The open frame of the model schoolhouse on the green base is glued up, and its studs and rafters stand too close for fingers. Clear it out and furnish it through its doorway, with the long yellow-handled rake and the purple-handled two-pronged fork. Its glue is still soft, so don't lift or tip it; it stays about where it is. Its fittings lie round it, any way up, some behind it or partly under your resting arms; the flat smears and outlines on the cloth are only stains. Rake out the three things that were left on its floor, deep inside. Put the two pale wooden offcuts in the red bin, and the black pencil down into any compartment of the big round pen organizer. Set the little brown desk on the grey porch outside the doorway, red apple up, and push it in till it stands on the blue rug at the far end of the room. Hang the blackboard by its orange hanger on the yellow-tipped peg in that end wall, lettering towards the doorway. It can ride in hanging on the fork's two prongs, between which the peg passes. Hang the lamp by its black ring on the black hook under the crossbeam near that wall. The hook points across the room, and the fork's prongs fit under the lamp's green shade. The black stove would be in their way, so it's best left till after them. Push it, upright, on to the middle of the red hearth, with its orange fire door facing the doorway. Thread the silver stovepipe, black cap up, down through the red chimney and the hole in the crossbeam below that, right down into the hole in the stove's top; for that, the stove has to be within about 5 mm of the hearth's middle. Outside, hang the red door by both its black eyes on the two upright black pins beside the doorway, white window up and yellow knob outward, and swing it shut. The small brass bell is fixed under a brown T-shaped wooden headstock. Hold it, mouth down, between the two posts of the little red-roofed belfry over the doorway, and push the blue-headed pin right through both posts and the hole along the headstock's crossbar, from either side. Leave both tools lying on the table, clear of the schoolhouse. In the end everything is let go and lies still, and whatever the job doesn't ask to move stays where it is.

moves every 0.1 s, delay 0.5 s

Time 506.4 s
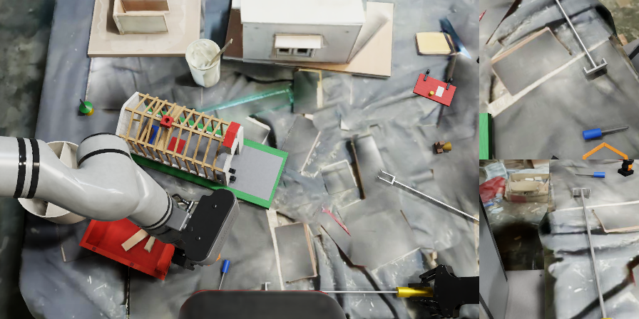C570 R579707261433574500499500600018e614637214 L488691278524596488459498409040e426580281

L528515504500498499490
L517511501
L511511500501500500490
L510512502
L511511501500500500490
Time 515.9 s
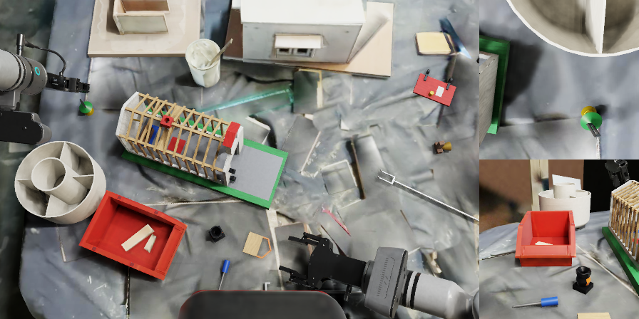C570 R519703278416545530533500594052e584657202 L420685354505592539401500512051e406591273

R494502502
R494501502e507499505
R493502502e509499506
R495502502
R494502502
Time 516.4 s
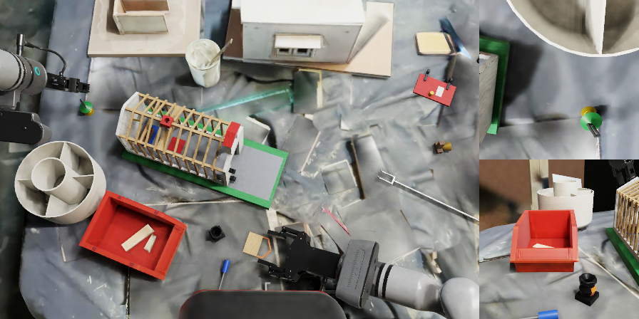C570 R512706281416545530533500594052e583659205 L420685354505592538401500512051e406591273

R493502502
R494502502
R497501501e506499505
Re507498504
hold
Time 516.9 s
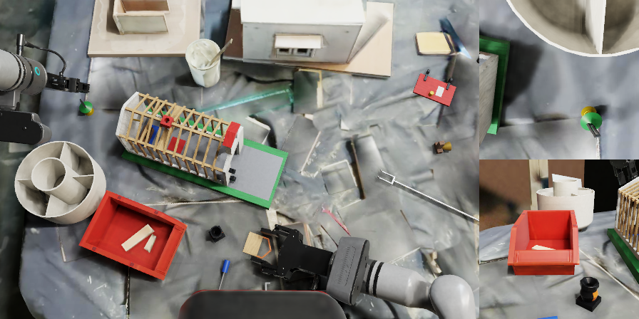C570 R509707282416544530533500594052e584659206 L420685354505592538401500512051e406591273

hold
R499501500
R500502500
R500503500
R499503500
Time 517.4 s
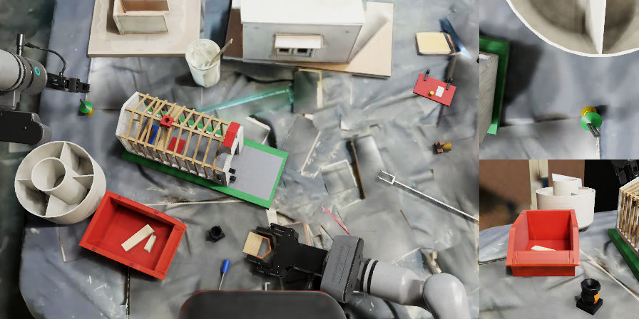C570 R508707282416544530533500594052e584659207 L420685354505592538401500512051e406591273

R499503500e507498505
R499503500e509498505
R502504500
R502504500
R502504500
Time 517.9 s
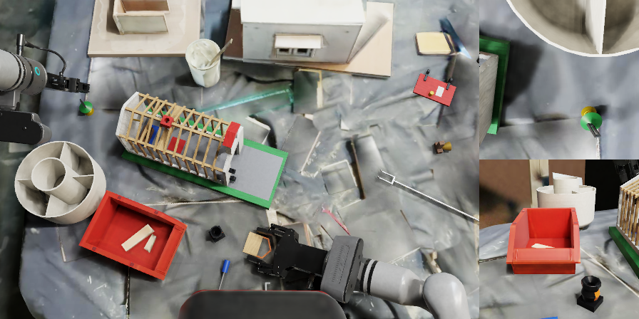C570 R508708282415544530533500594052e585659207 L420685354505592538401500512051e406591273

R500500500
R500500500500500500500
hold
hold
hold
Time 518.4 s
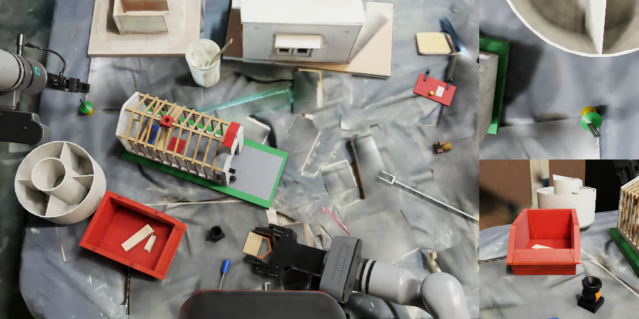C570 R507708282415543530533500594052e586658208 L420685354505592538401500512051e406591273

R500500500500500500460
R500500500500500500460
R500501500500500500461
R500501500500500500461
R500500500500500500461
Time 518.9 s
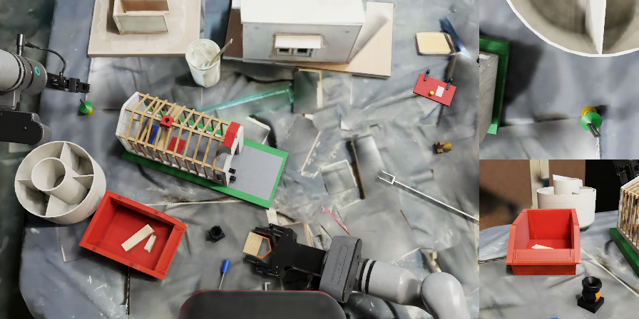C570 R507708282415543530533500594046e586658208 L420685354505592538401500512051e406591273

hold
hold
hold
hold
R501491500500500499490
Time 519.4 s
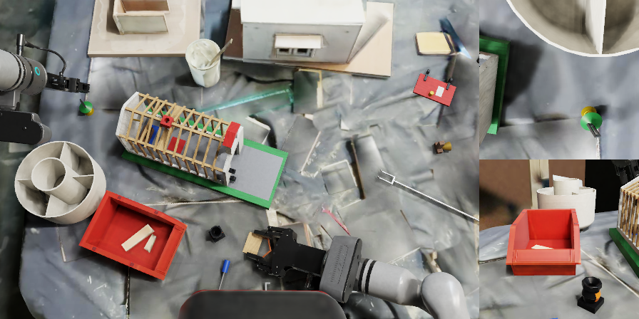C570 R507708282415544530533500594040e588658209 L420685354505592538401500512051e406591273

R502481501500500498490
R507483504499498493490
R512491507497497487490
R515495509498495484490
R515497509498494483490
R515498509498494482490
R513498509498494482490
R511498508498495482490
R509497507498496482490
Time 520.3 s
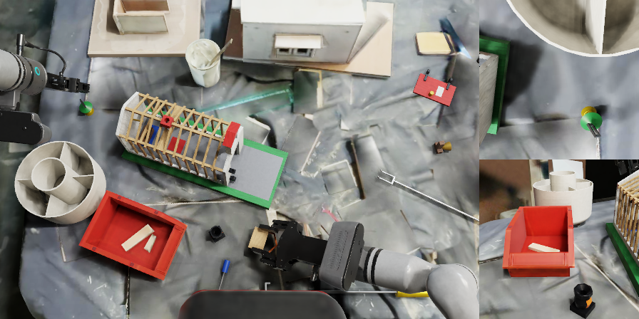C570 R511702285422557525531501595040e594656216 L420685354505592538401500512051e406591273

R508498505498496482490
R507498504498495482490
R505498504498495483490
R503498503498496483490
R502499501497497482490
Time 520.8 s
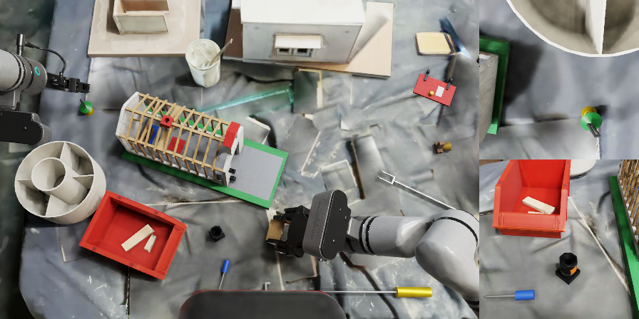C570 R518702289443581515525499597040e597652240 L420685354505592538401500512051e406591273

R502498501497496483490
R503498501497496483490
R504499500497497483490
R504500500497496483490
R506500500497496482490
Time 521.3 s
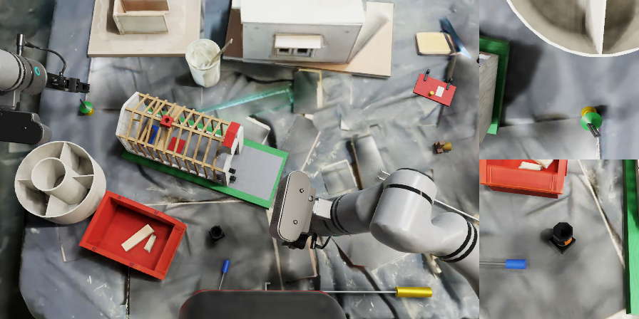C570 R522702290472596508520498598040e588646264 L420685354505592538401500512051e406591273

R507500500497497482490
R508501500497497483490e470476516
R509502500497497485490e475476514
R509500502498497487490
R507500501499498489490
